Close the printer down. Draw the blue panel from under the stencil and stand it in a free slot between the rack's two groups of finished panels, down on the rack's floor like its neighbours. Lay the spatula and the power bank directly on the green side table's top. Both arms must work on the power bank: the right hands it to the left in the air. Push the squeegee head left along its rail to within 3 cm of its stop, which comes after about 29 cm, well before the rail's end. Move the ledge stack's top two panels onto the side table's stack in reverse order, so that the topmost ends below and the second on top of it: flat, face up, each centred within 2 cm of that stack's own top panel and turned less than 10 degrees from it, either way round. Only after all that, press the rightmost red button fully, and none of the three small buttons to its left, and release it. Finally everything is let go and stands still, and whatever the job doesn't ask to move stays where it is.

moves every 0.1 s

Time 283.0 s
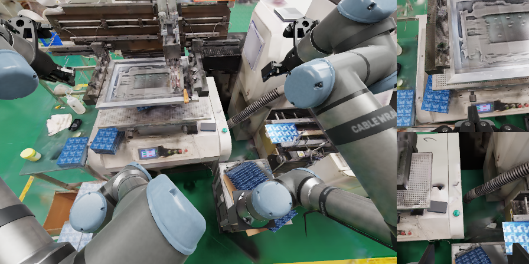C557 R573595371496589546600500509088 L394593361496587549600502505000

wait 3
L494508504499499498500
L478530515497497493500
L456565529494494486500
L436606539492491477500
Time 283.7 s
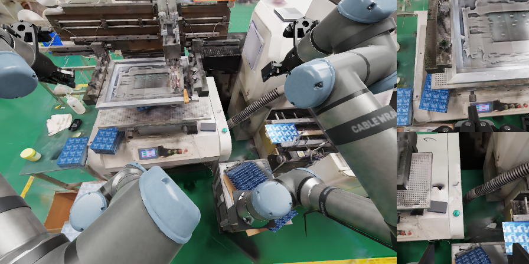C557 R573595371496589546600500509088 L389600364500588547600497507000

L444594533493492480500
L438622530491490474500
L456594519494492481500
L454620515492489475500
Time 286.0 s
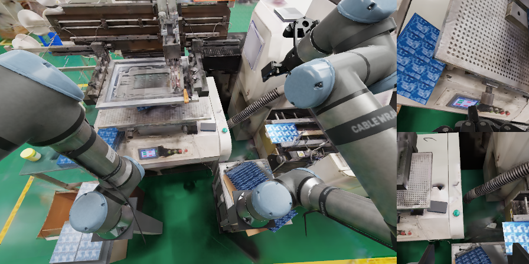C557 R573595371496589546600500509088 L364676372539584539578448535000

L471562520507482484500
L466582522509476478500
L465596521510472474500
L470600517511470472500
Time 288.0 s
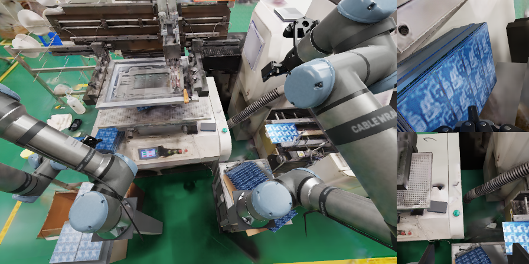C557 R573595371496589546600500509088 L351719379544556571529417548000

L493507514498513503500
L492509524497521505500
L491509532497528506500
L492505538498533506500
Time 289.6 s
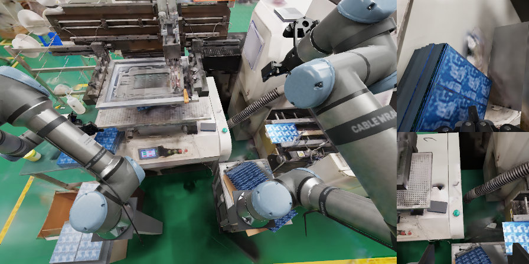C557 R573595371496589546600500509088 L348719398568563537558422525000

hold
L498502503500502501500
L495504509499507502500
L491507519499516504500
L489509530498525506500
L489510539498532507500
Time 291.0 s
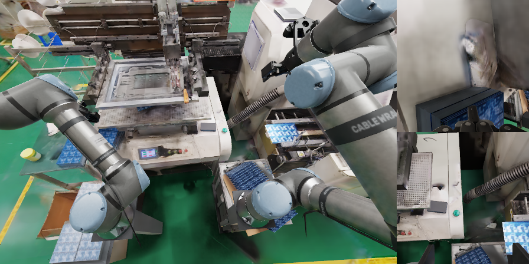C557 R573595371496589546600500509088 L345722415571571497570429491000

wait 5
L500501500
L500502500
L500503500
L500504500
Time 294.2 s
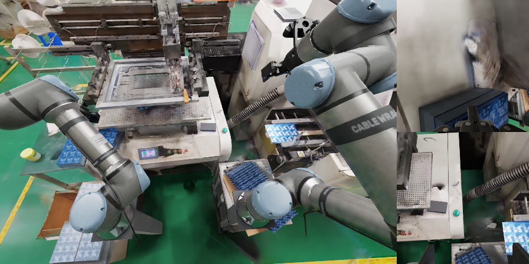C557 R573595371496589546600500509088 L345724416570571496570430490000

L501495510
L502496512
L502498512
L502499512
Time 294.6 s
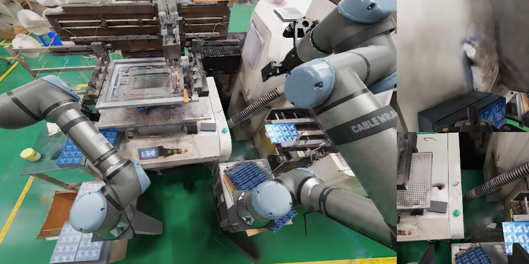C557 R573595371496589546600500509088 L345723418570571496570430490000

L502499511
L502499510
L501500509
L501500508
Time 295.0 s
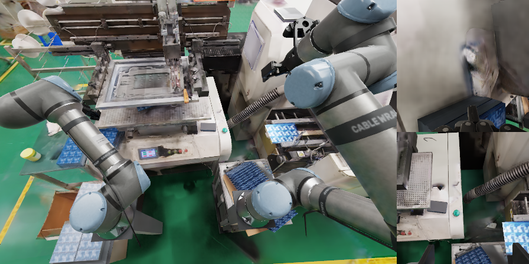C557 R573595371496589546600500509088 L346723421570571496570430490000

L501501506
L501503505
L501504503
L501504502
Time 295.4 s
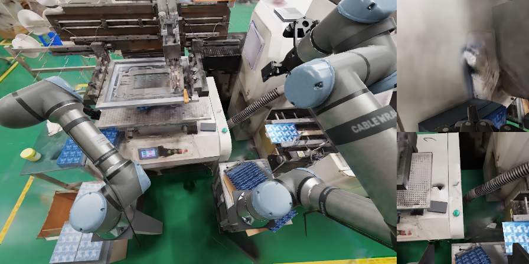C557 R573595371496589546600500509088 L346723422570571496570430490000

L500503501
L500502499
L499502498
L499501498
L500501497
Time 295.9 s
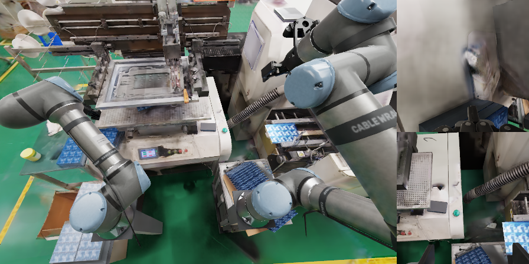C557 R573595371496589546600500509088 L346724422570571496570430490000

L499501496
L499500496
L499500496
L499499496
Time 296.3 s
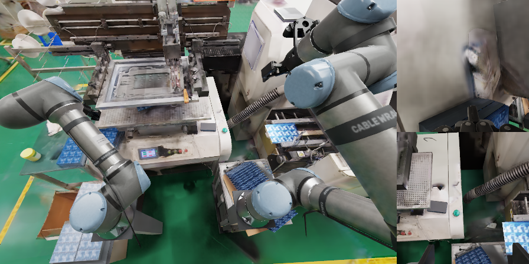C557 R573595371496589546600500509088 L346724421571571496570429490000

L498498496
L498498496
L498498496
L499498497
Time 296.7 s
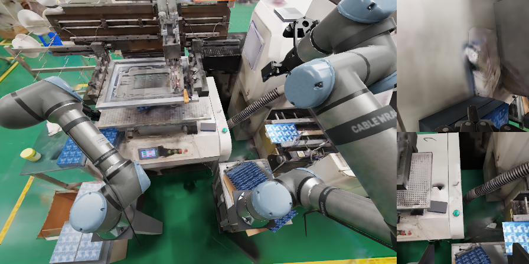C557 R573595371496589546600500509088 L346724420570571496570429490000

L499498498
L499498499
hold
hold
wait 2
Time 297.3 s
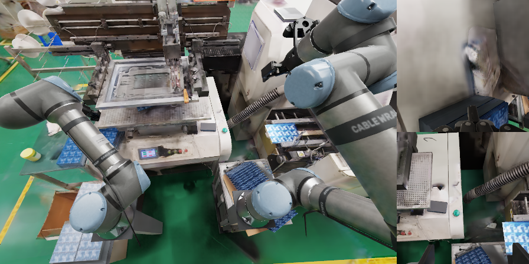C557 R573595371496589546600500509088 L346724420570571496570430490000

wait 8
L500501499
L500501497
L500501496
L499501495
L499500495
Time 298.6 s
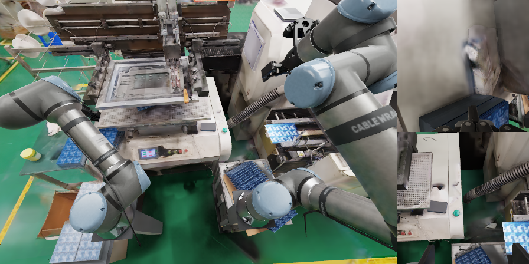C557 R573595371496589546600500509088 L346724419570571496570430490000

L499499494
L499499494
L499499494
L499499494
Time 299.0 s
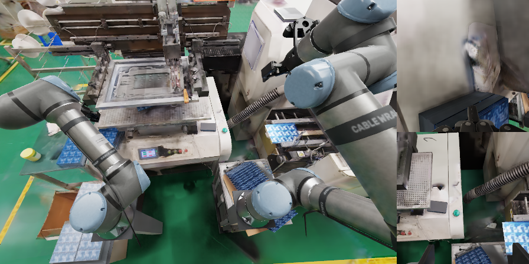C557 R573595371496589546600500509088 L346724417570571496570430490000

L499499494
L498499494
L498499494
L498500494
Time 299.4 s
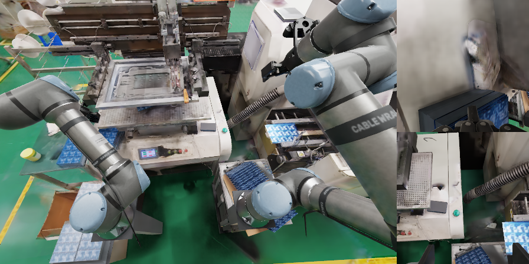C557 R573595371496589546600500509088 L345724416570571496570430490000

L499500494
L499500494
L499499494
L499499494
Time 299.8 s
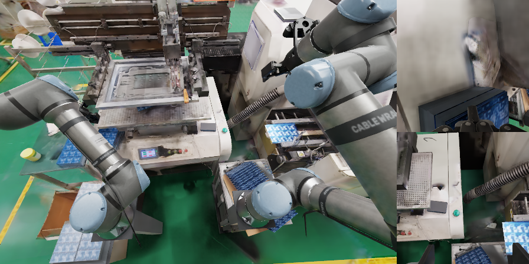C557 R573595371496589546600500509088 L345724415570571496570430490000

L499499494
L499499494
L499500494
L499500494
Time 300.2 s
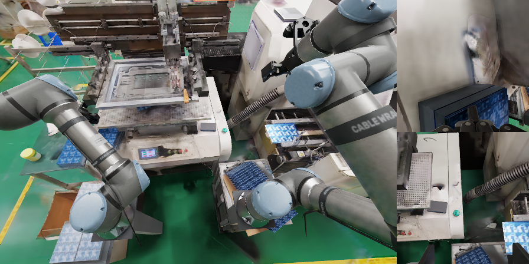C557 R573595371496589546600500509088 L345724413570571496570430490000

L499500494
L499500494
L499499494
L499499494
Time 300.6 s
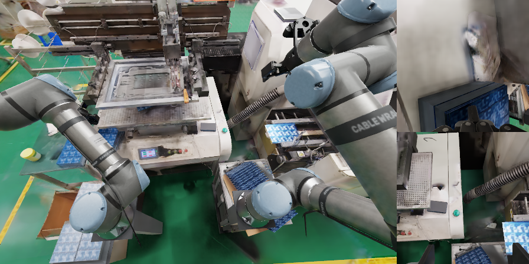C557 R573595371496589546600500509088 L345724412570571496570430490000

L498499494
L498499494
L498500494
L499500494
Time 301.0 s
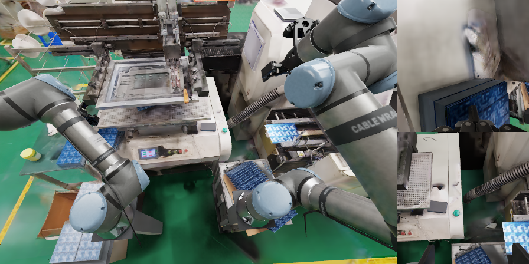C557 R573595371496589546600500509088 L344724411570571496570430490000

L499500494
L499499494
L499499494
L499490494
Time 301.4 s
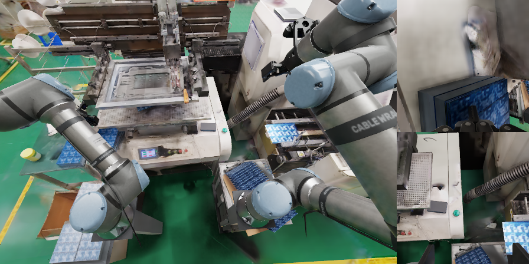C557 R573595371496589546600500509088 L344724409570571496570430490000

L499481493
L499482495
L500485496
L500491497
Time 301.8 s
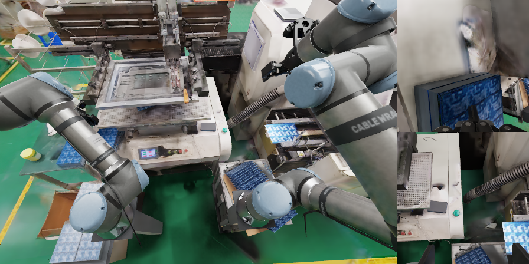C557 R573595371496589546600500509088 L344720408570571496570430490000

L500495498
L500497499
hold
hold
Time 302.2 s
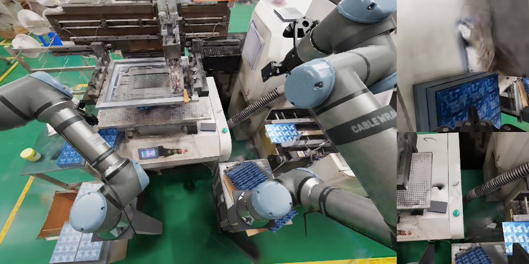C557 R573595371496589546600500509088 L344719408570571496570430490000

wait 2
L499501496500498499500
L496503487500494497500
L493506473501487494500
L489508456502479491500
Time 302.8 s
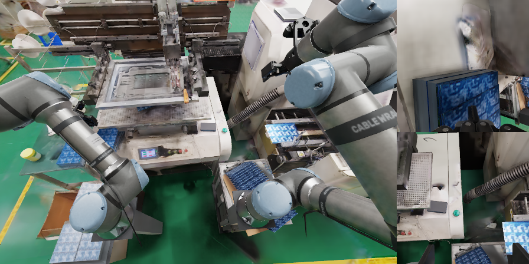C557 R573595371496589546600500509088 L343720405572569499569428493000

L489509440503472487500
L491507427504464484500
L495504419505459482500
L502499416506454481500
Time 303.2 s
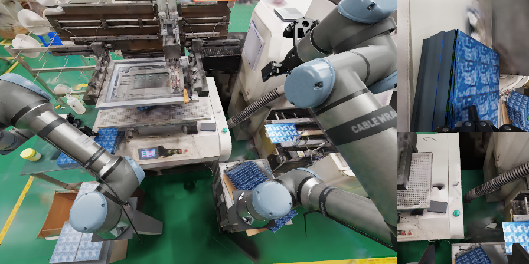C557 R573595371496589546600500509088 L341722388577560522559420509000

L508494417507452480500
L514488423507451481500
L519483432508451481500
L521479442508454483500
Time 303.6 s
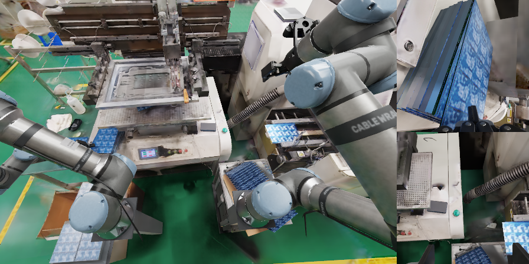C557 R573595371496589546600500509088 L344720369570545555538411524000

L521477454508459485500
L518478465507466488500
L513482476505475492500
L509488486503483495500
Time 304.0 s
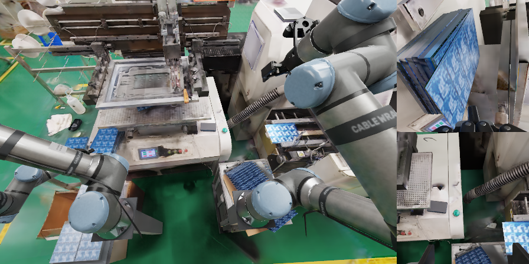C557 R573595371496589546600500509088 L348714359554534576521406527000

L505493493502490497500
L502496497501495498500
L501498499
L500499499
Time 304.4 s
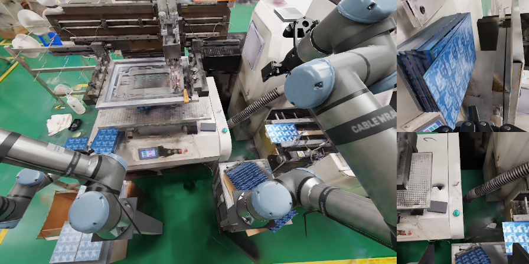C557 R573595371496589546600500509088 L349713358550533580517405528000

hold
hold
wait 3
L501506499501499500514
L503511498502498499510
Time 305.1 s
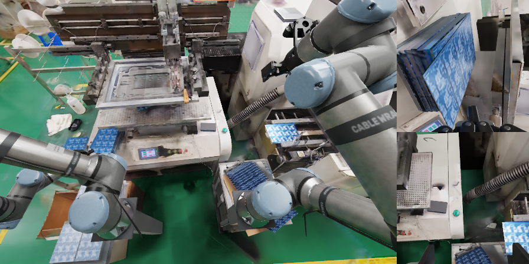C557 R573595371496589546600500509088 L349713358550532580517405527000

L505517496504497498510
L507520495504497497510
L507519495504497496500
L507520495505497496509
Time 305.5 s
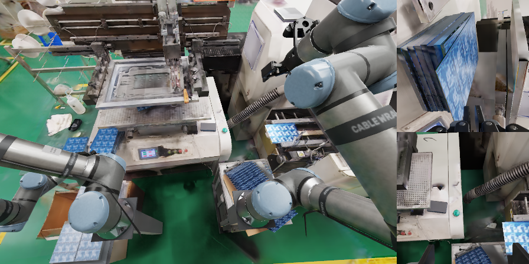C557 R573595371496589546600500509088 L350717357549528583514404525010

L507520495505496496510
L508521494505496496510
L507522494505496496510
L507520495504497496500
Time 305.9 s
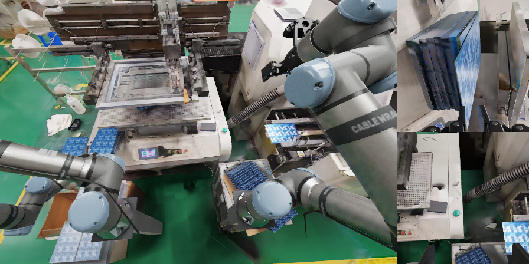C557 R573595371496589546600500509088 L352722355547523585510403521020

L505515501504497497500
L503510507503498498500
L502505511
L501503513501500498500
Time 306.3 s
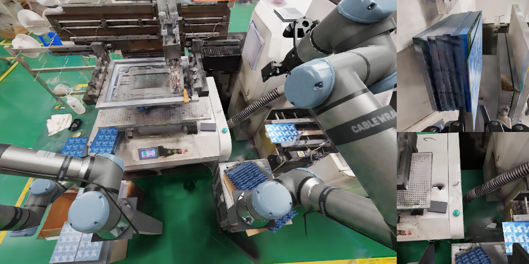C557 R573595371496589546600500509088 L353725356546520587508402519020

L501501514
L501501514
L501500513
L501500512501500498500
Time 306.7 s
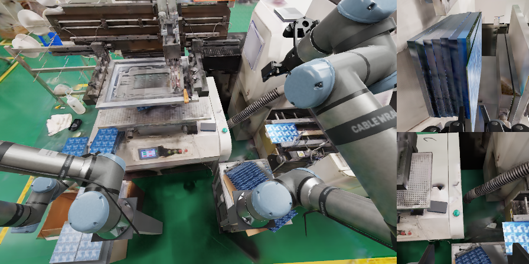C557 R573595371496589546600500509088 L353725359546519587507402518020

L501500510
L500493506504499496493
L500486502508499494493
L500484500508499494484
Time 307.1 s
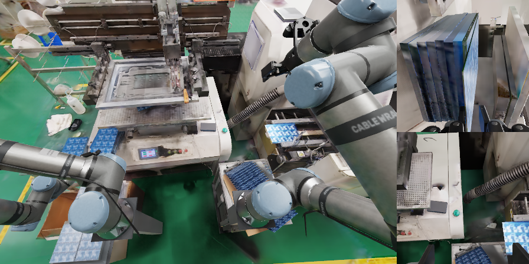C557 R573595371496589546600500509088 L353723361546515587504401515017

L500485499507500495484
L500489499504500496486
L500494500502500498487
L500497500501500499495
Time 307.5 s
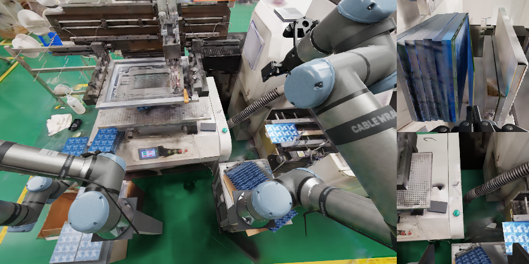C557 R573595371496589546600500509088 L353720361547510588500401511003

hold
hold
hold
hold
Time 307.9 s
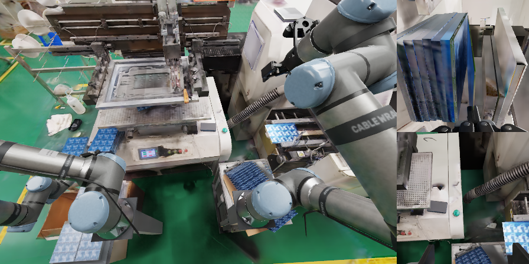C557 R573595371496589546600500509088 L353720361547509588500401510002

hold
L494488486503499500498
L487477471506498500498
L482466458509497500498
L478459449511497500498
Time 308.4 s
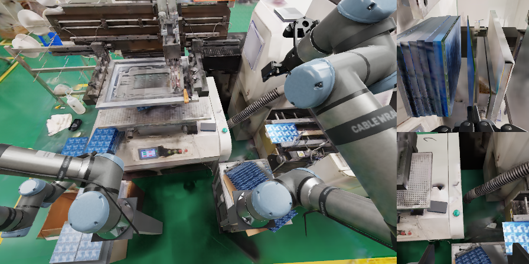C557 R573595371496589546600500509088 L350716355545506589500400507002

L483467459509498500498
L488476471506498500498
L493486483504499500498
L497493492
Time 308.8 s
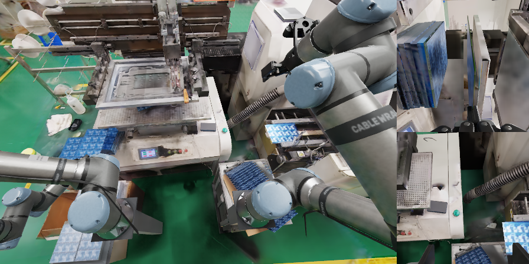C557 R573595371496589546600500509088 L347709347544500590500400500002

L499497496
L500498498
hold
hold
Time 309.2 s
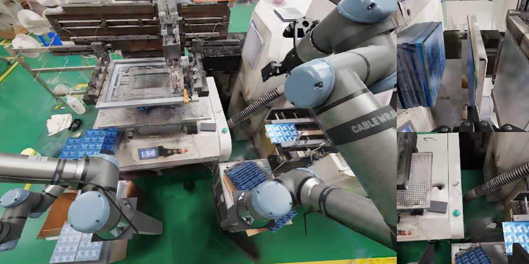C557 R573595371496589546600500509088 L347709346544500590500400500002

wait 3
L494503500
L476510498
L451518496499499500498
L425527493500498499498
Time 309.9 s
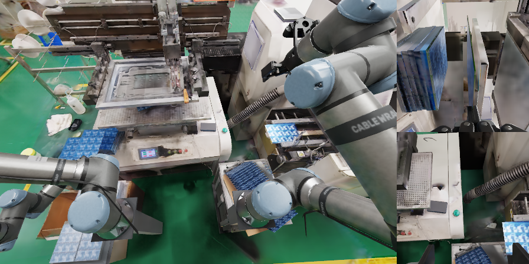C557 R573595371496589546600500509088 L341710346543500590501400500002

L405534491500497499498
L394538490500497499498
L394538491500497500498
L405534492500497500498
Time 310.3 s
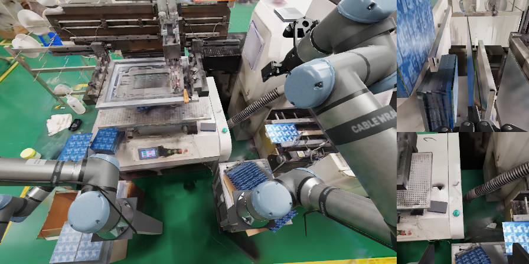C557 R573595371496589546600500509088 L317719344541500591500400500002

L426526494
L451518496
L471511498
L486506499
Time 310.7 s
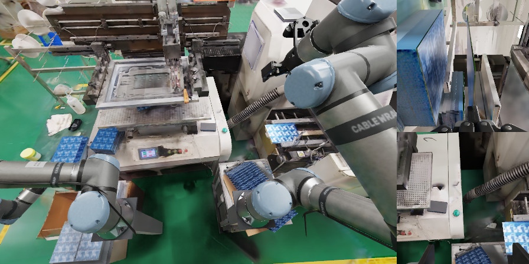C557 R573595371496589546600500509088 L303724342540500592501400500002

L494503500
L498502500
hold
hold
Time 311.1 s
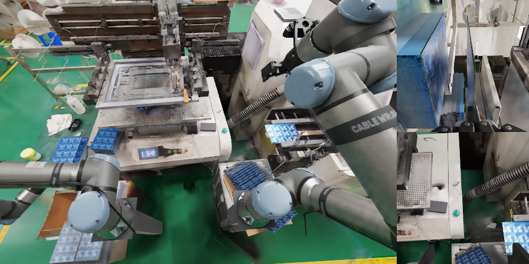C557 R573595371496589546600500509088 L302724342540500592500400500002

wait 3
L500506500
L500512500
L500517500
L499521500
L499523500
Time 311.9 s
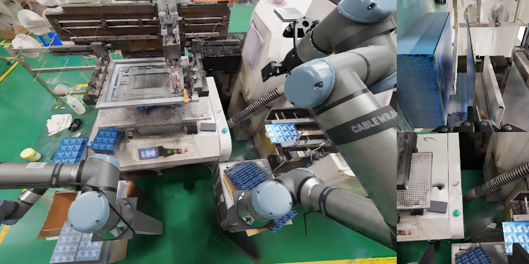C557 R573595371496589546600500509088 L302728342540500592500400500002

L499524500
L500525500
L500525500
L500519500500500500514
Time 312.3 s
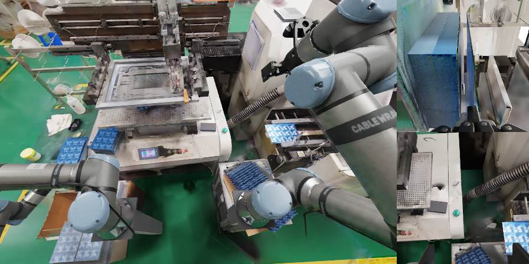C557 R573595371496589546600500509088 L302734342540500592500400500002

L500513500500500500514
L500507500500500500514
L499503500500500500514
hold
